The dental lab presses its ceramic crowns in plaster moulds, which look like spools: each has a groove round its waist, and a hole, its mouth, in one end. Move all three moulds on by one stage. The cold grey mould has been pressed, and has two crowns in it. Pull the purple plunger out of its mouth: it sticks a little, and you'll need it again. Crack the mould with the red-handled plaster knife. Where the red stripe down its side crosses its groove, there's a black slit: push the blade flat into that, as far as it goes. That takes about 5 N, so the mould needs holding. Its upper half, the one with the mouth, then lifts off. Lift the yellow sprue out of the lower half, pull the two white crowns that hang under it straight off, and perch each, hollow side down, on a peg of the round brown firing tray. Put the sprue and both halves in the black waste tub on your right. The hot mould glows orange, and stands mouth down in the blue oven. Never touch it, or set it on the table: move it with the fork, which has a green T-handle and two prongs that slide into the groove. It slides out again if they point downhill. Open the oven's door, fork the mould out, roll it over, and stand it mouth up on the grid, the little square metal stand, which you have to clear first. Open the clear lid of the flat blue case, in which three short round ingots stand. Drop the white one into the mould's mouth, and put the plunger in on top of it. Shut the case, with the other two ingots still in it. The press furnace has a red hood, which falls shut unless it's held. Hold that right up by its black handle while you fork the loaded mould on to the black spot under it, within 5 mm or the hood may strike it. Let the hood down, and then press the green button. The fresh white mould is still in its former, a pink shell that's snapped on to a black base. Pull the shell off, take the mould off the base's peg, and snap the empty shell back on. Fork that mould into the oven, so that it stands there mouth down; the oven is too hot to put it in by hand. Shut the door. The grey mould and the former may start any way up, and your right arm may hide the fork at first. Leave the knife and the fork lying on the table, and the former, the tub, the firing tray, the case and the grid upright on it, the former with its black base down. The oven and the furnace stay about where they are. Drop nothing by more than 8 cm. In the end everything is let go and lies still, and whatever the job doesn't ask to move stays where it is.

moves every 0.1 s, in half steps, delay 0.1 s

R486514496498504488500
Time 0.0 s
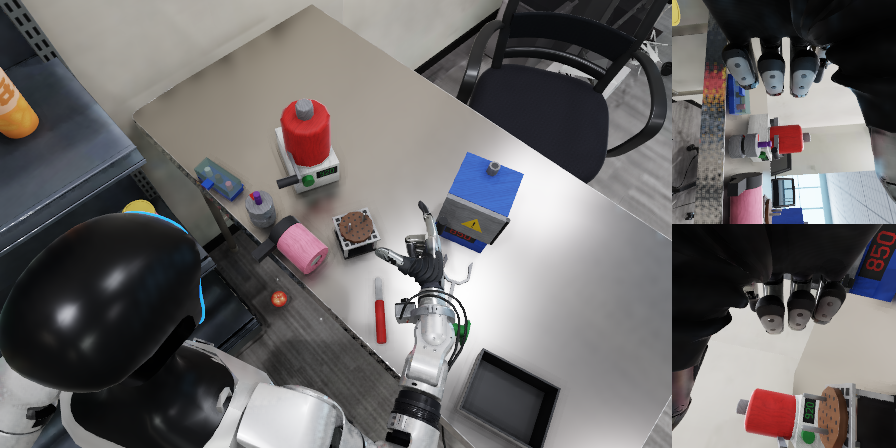C563 R525659323422475557444488418089e520658239 L423658311597476507496512599091e395649237

R471530494495506476500
R453542491493510464500
R447544491493510458500
R444548488493510456500
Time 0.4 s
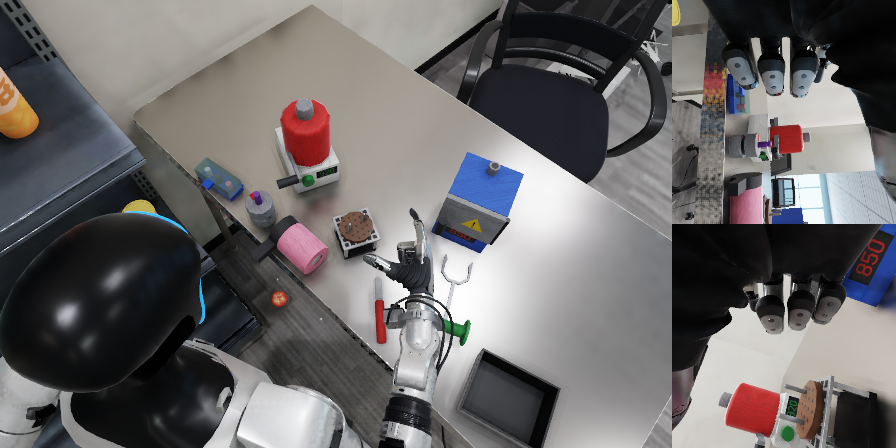C563 R520665321422491562438495422089e518659236 L423658311597476507496512599091e395649237

R444550488492510454500
R442550488493510456500
R443550490492510454500
R442552488492510454500
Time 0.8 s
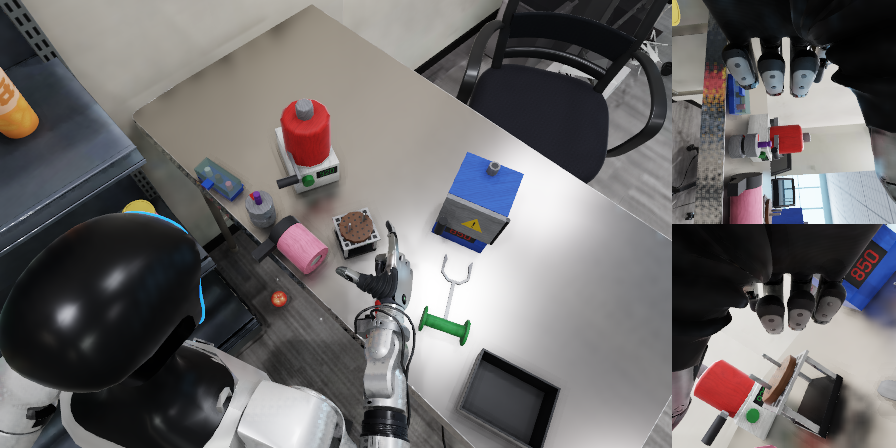C563 R511674319427514567433508426089e514660233 L423658311597476507496512599091e395649237

R442552488490512455500
R441550487491512457500
R446546487492510461500
R459534490494506468500
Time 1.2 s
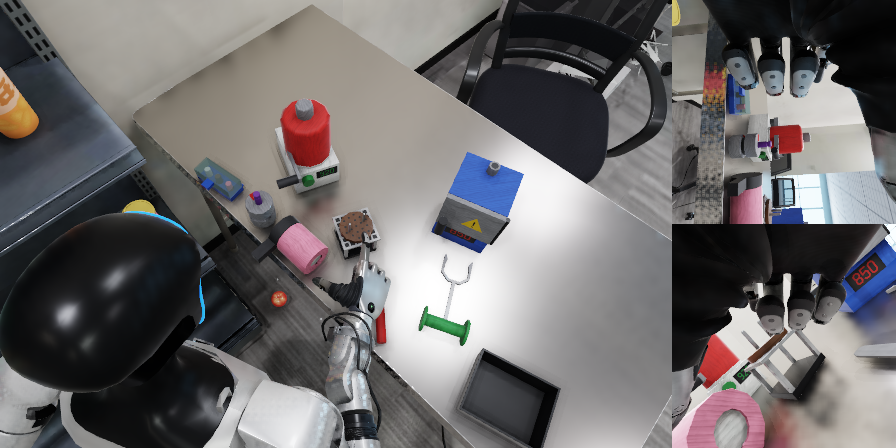C563 R502682318438535571432521430089e508663232 L423658311597476507496512599091e395649237

R465528494497504476500
R470530499494504481500
R471526501495502483500
R473522502497502484500
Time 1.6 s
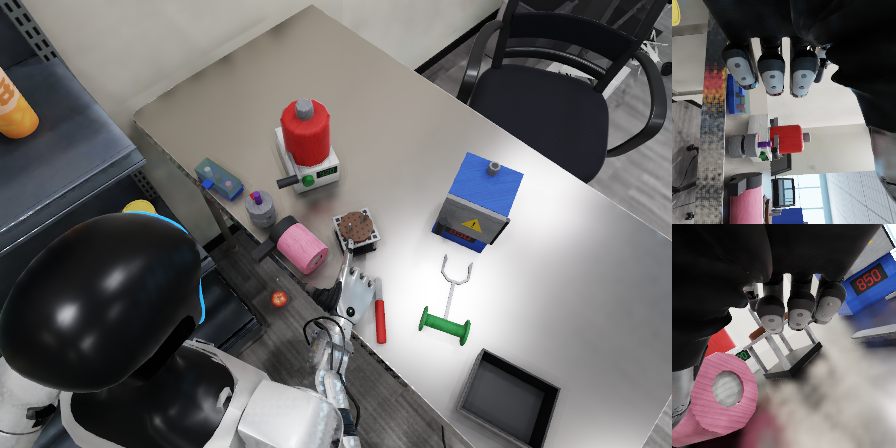C563 R498687317445544571433528431089e504665233 L423658311597476507496512599091e395649237

R477518499498502488500
R481512500498500492500
R483508505
R486506510
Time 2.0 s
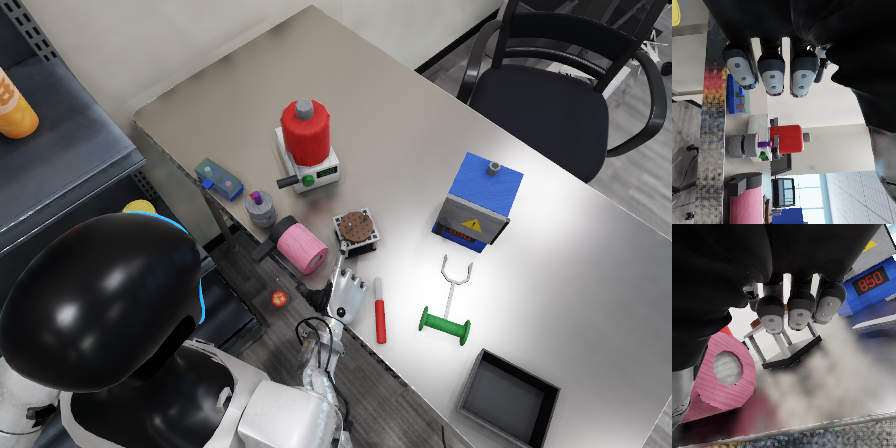C563 R496689318449548572433531432089e503666234 L423658311597476507496512599091e395649237

R485508513
R485508511
R487506504
R487502500
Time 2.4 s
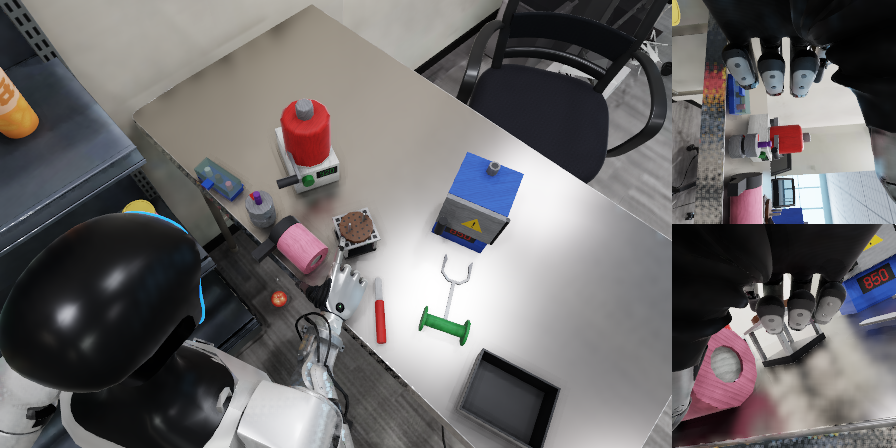C563 R496690320449549571434531432089e502666236 L423658311597476507496512599091e395649237

R487500500
R487500500
R487500500
R491498499
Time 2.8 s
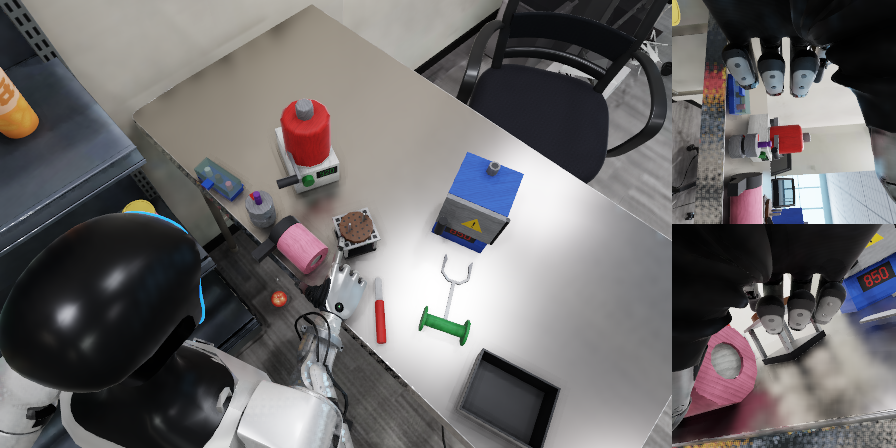C563 R495691320449549571434531431089e502667236 L423658311597476507496512599091e395649237

R496498499
hold
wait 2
R495496504504502499500
R492496507506504498500
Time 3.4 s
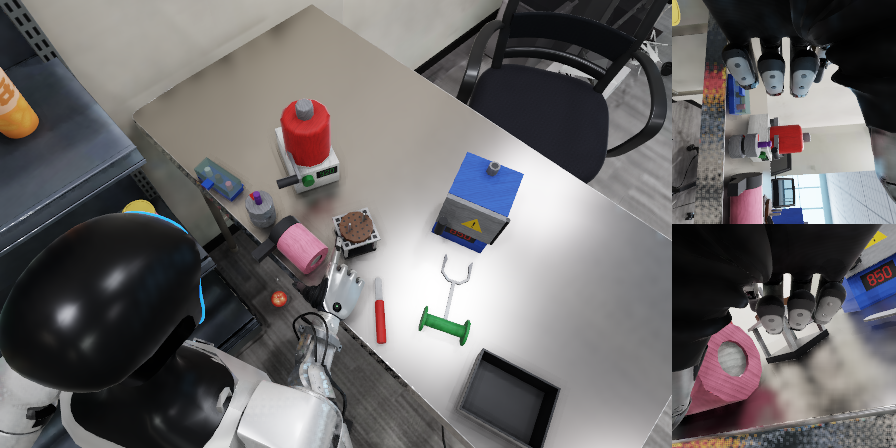C563 R494690320449548571434531431089e502667237 L423658311597476507496512599091e395649237

R489502512
R490510514
R490512514
R494510508
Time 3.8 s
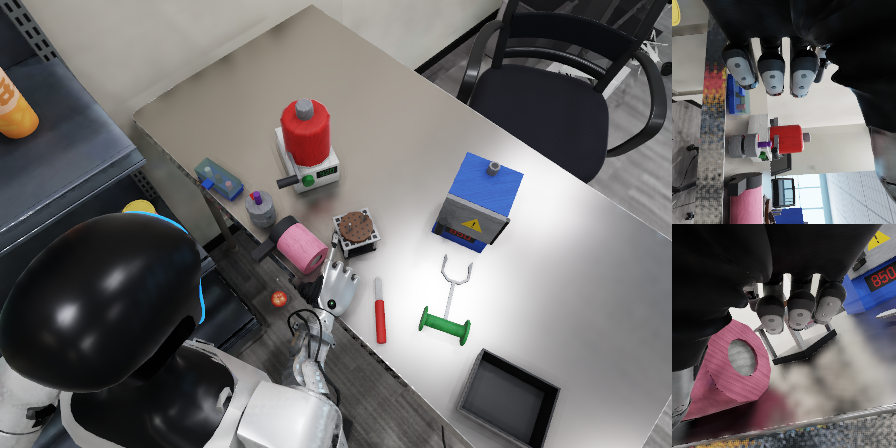C563 R493690322450547573433533433089e500668238 L423658311597476507496512599091e395649237

R494510508
R493510511
R491510513
R493510511
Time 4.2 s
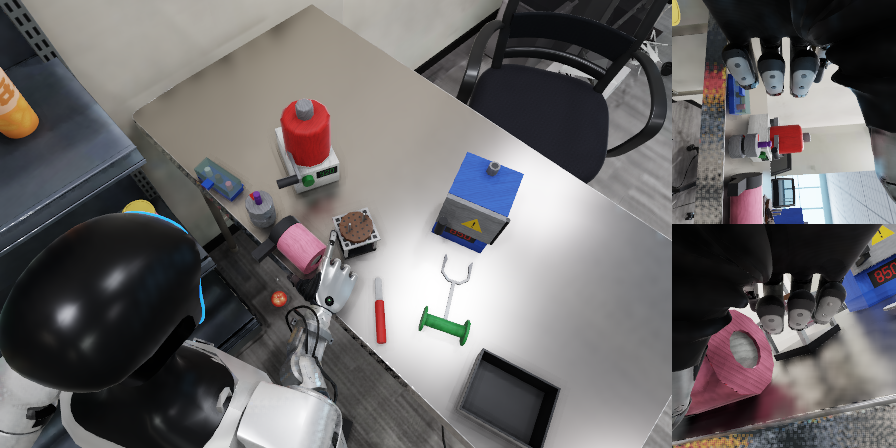C563 R492691324450547573433533433089e499668240 L423658311597476507496512599091e395649237

R495508506
R497506503
R498504501
hold
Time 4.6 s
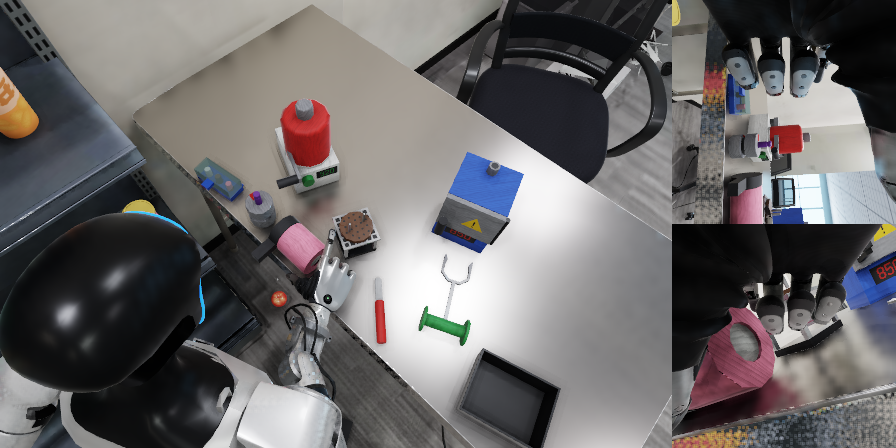C563 R491692324451547573433533433089e499669241 L423658311597476507496512599091e395649237

R499502502500498500460
R499502502500498500460
R498500501500498500476
R500500500498500501482
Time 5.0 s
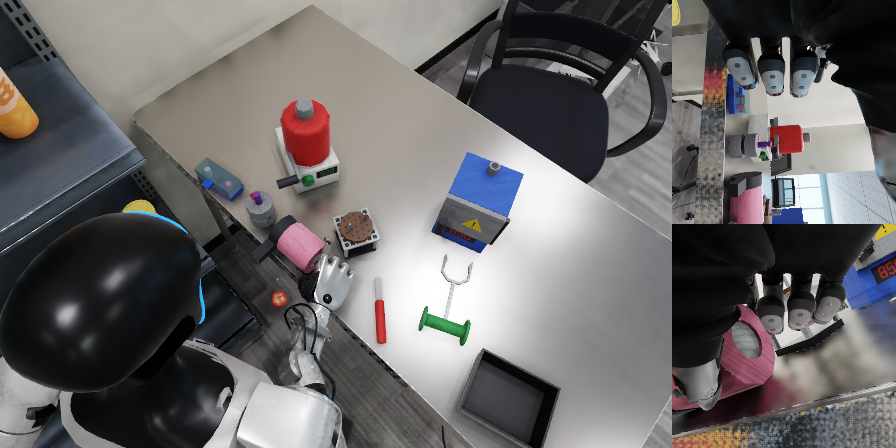C563 R491692325451547573434534433064e499669241 L423658311597476507496512599091e395649237

R500500500498500501482
R500500500498500501482
hold
hold
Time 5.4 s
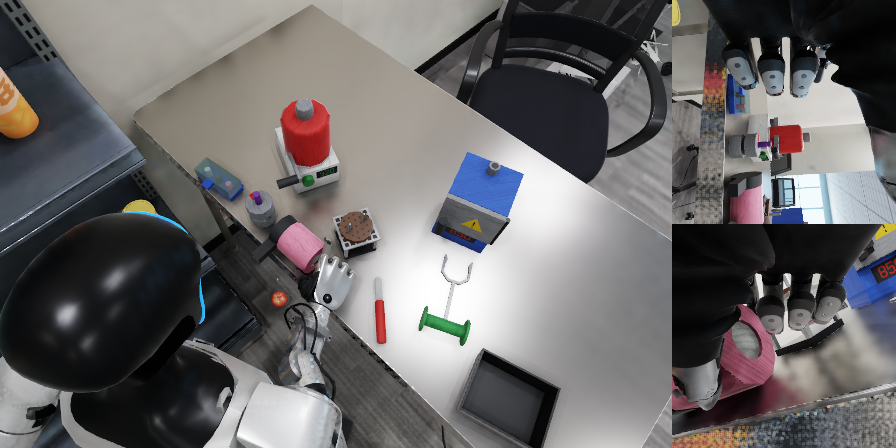C563 R491692325450547573434533433064e499669241 L423658311597476507496512599091e395649237

hold
hold
R500494500
R500488500
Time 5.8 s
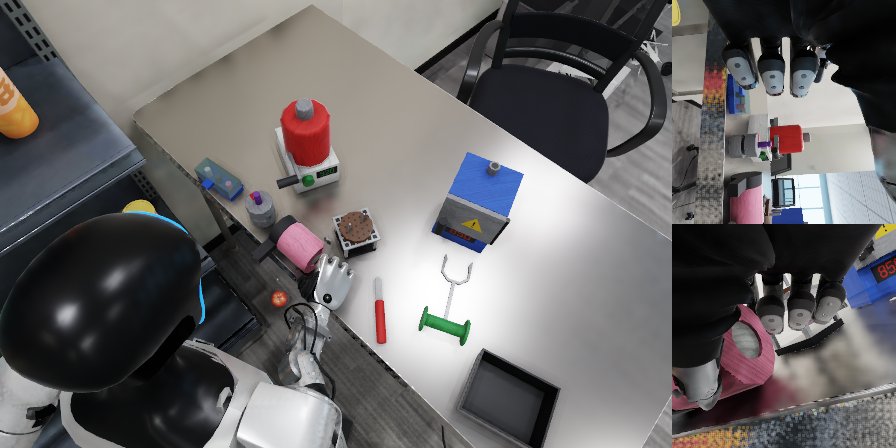C563 R491692325450548572433533433064e499669241 L423658311597476507496512599091e395649238

R502478499496496489490 L521502506507508508494
R503468497491494478490 L541506512514514519494
R505458496488490466490 L562508517519520528492
R506454498486490460490 L570510516520524531500
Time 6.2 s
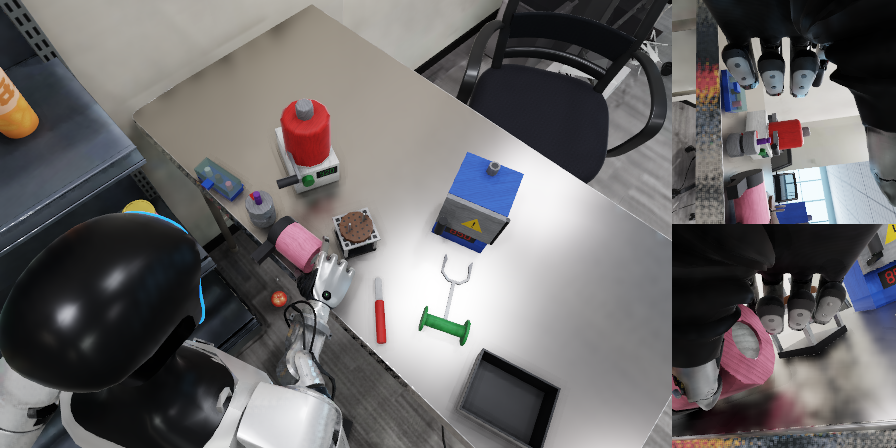C563 R491689324452557566439533428064e501668242 L428658313599484499502505600083e394652241

R508452498487490458490 L572510516521526533494
R509452495487492458490 L572512518521524535500
R512452492487490458490 L572514518521524535493
R514450491487490458490 L574514517521524533495
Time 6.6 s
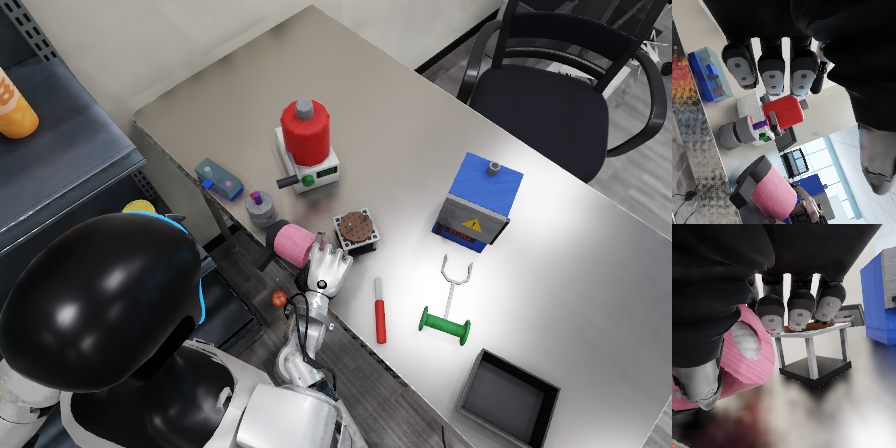C563 R491683323463575555454536419064e507667244 L441660317598505484517493598075e392657250

R520452490487490458490 L572512518521524533493
R524452489487492458490 L572512516521524533495
R529454485487492458490 L572512516521524533493
R528452483487490458490 L572514516521524533500
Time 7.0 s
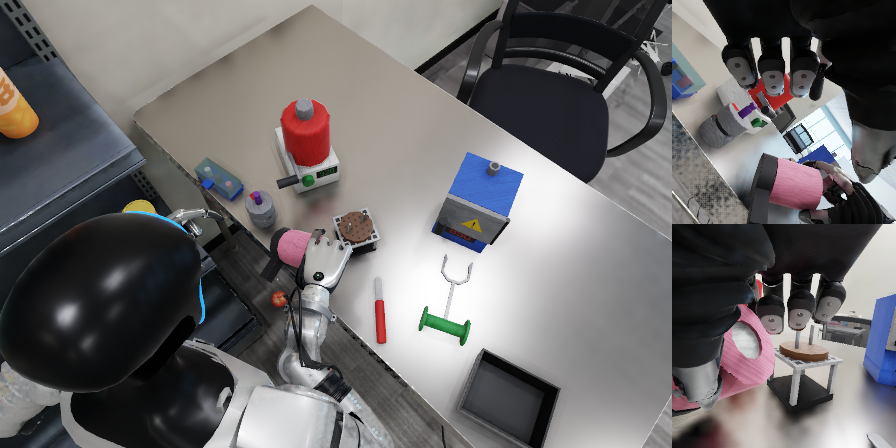C563 R494678320478588542469535411064e514664248 L453661321592527471534485593065e392661264

R530454482487490458490 L572514518523524533493
R530452482487490458490 L570516518521524535495
R537452484489490457490 L569520519521522535493
R543452485489490457490 L567522519519520536500
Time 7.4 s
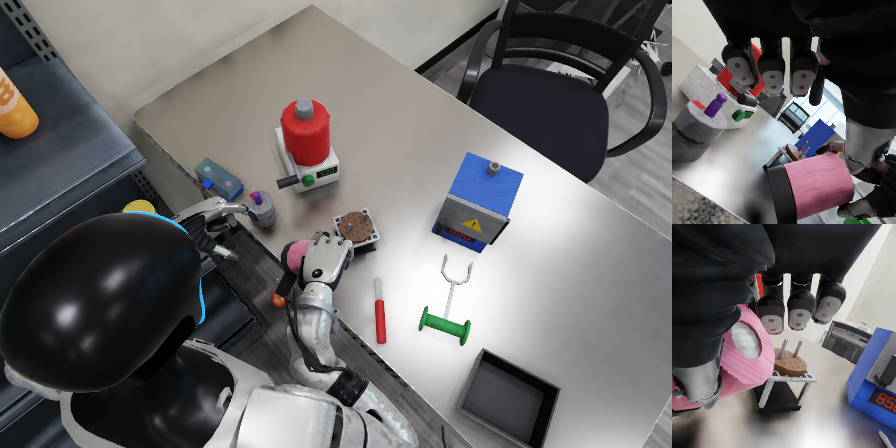C563 R499672315497596529484528405064e522659249 L467662324580548463551480584055e395663280

R552456484487490458490 L567520519521522535494
R558456484488490460490 L567520521522522537500
R567460486486490460490 L568520523522522537493
R574460488486490460490 L568520523522522537495
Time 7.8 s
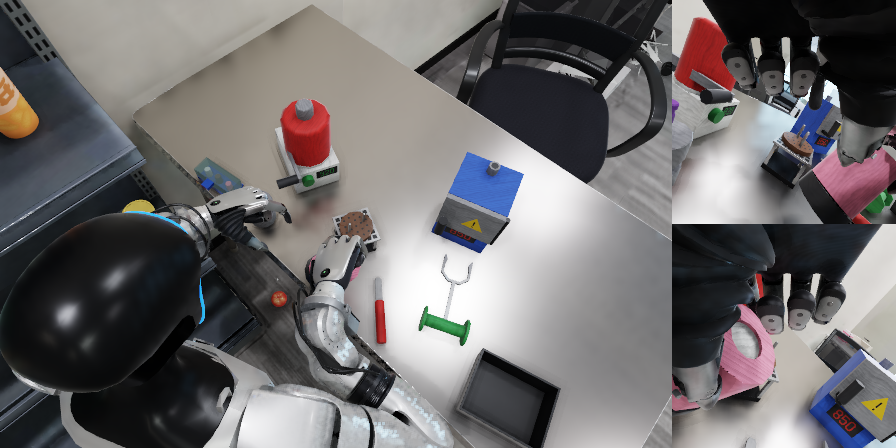C563 R508667311520596518498519402064e530648249 L479663327563567460566481572046e404661295

R580462501489490466490 L561516523521520533493
R581466511491492471490 L553514523521516529495
R574472517495494476490 L544510520518514524500
R579474524497496478490 L544506522520514523495
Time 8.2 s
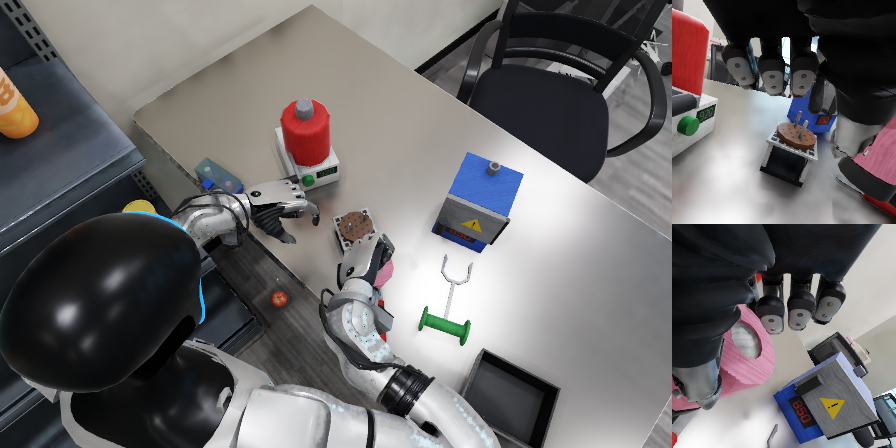C563 R521664310538592510507508401064e537631246 L490667329545580461577487562039e414658305

R584474529497496478490 L547500523520516523495
R585472530498496480490 L547498523519514521500
R576474529499496484490 L549500525522514523496
R565474526502498485490 L549500525522516523495
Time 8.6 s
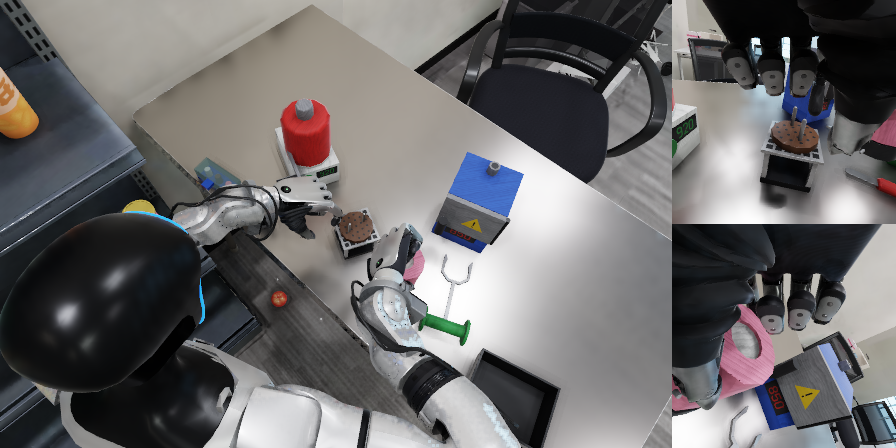C563 R533663312547588506511501401064e537621245 L498668331530589465585493553032e423654310

R553474523504500486490 L544498526521514521500
R537474518505500490490 L534498523517510516500
R524472518508500493490 L530496522514508512500
R515472516509500495490 L527492521514506510500
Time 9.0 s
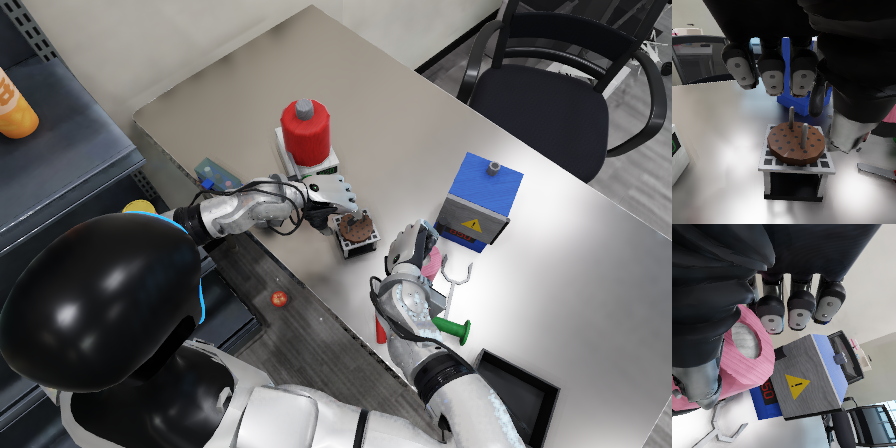C563 R538663313549587505513498401064e537618245 L505671332516594470590499545029e431649313

R515476514509502495490 L525488520512506507500
R515476514508502493490 L520488517512504505500
R517474514510502493490 L520484517511504503500
R512478513508502493490 L515486514509502501500
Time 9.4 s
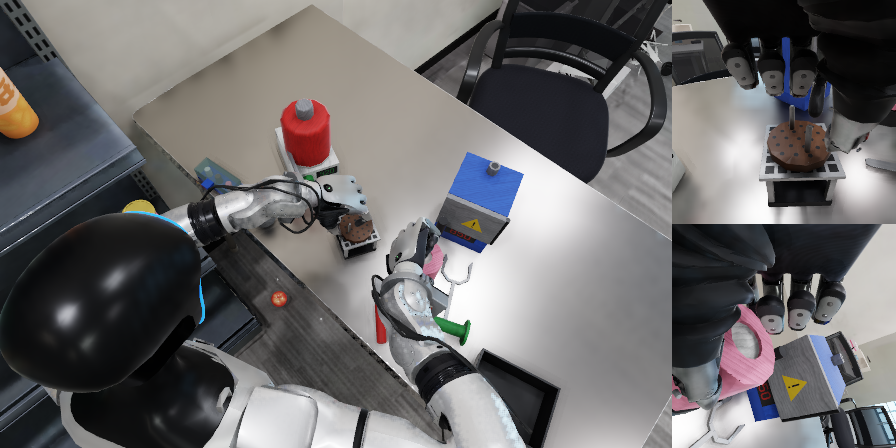C563 R539662314550586506513499401064e537618245 L508672333510596472591502541029e436647313

R507484508507500496490 L510490514508502500500
R504492505 L508488512508500498500
R502496501 L509484510507500496500
L507480510505500496500
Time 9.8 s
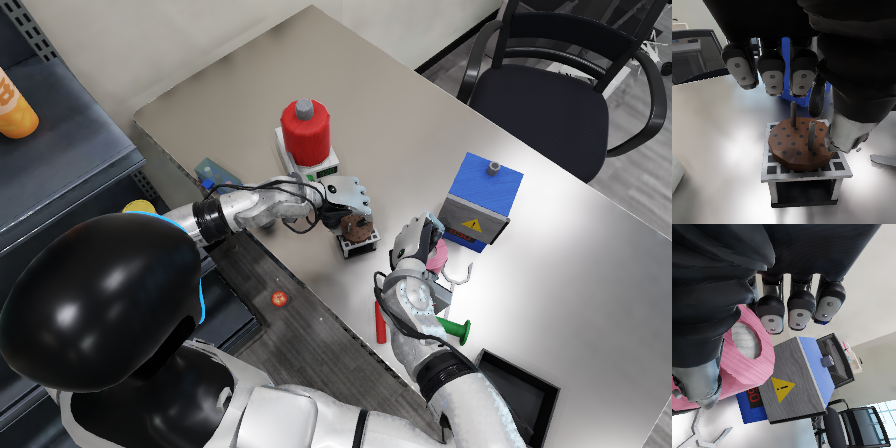C563 R539660315551585508513502401064e537617245 L508674334509596473591503540029e437646313

L507480510505500496500
L507480508505500496500
L507478508505498496500
L506480506505498496500
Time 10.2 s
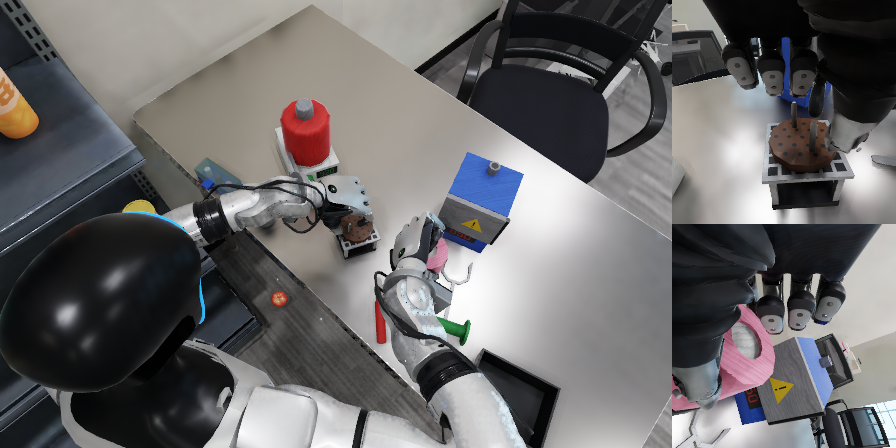C563 R540660315552585509513502401064e537617245 L508673334509596474592503540029e437646313

L506484505
L503490503
L502494501
hold
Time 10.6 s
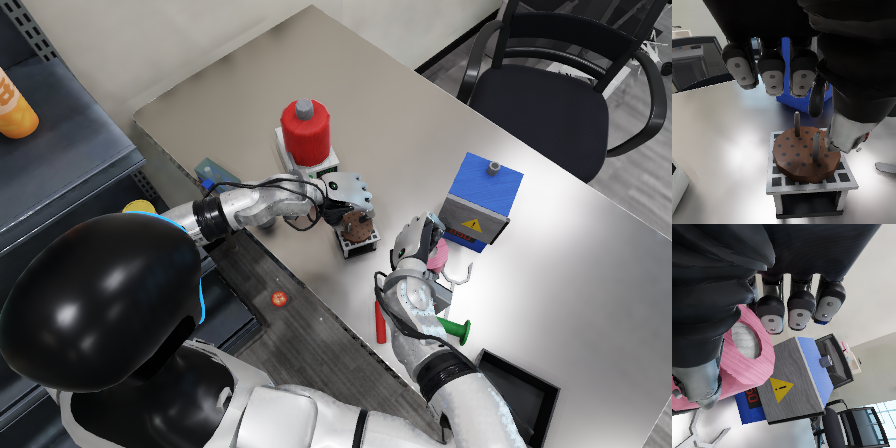C563 R540660315552585509513502401064e537617245 L509671335510596476591501541029e437645313

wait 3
L498508501
L497514503
L499518502
L496526501
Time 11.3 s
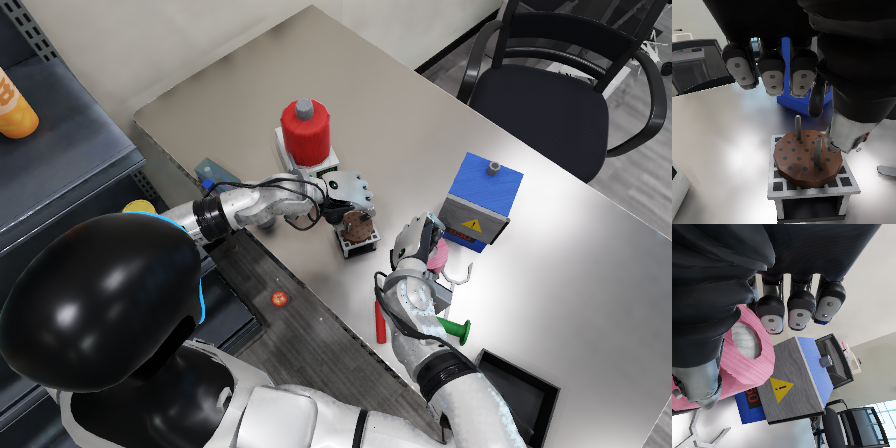C563 R540660315552585508513502401064e537617245 L509671336511597477591499541029e437646313

L496526499
L496526499
L498526499
L498526499
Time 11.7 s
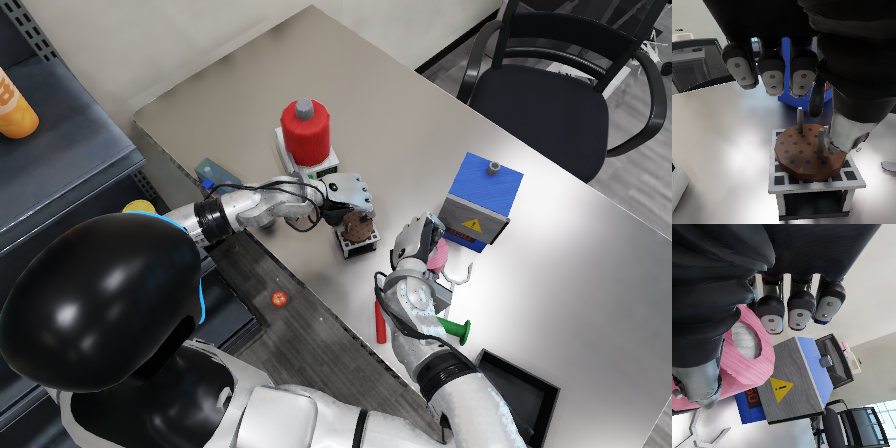C563 R540660315552585508513502401064e537617245 L509674336511597477591499541029e438646313

L496520499
L495516497
L495514497
L495512497
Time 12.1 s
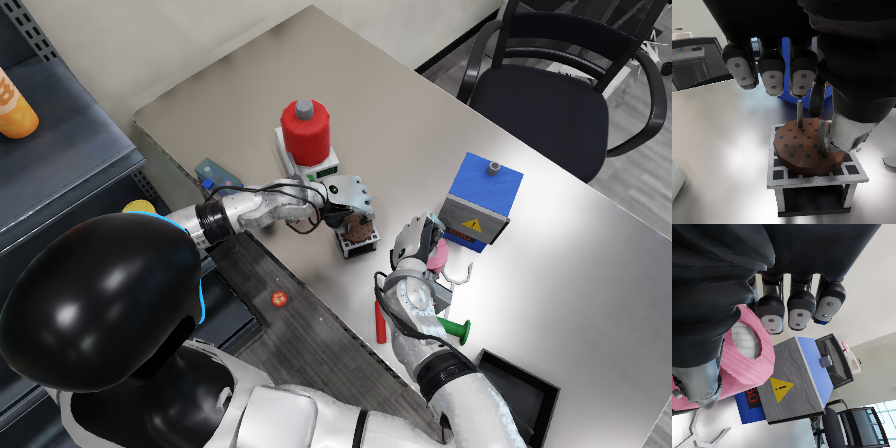C563 R540660315552585508513502401064e537617245 L509675336511597476591500541029e438647313

L498510499
L498510499
L498508499
L498506499
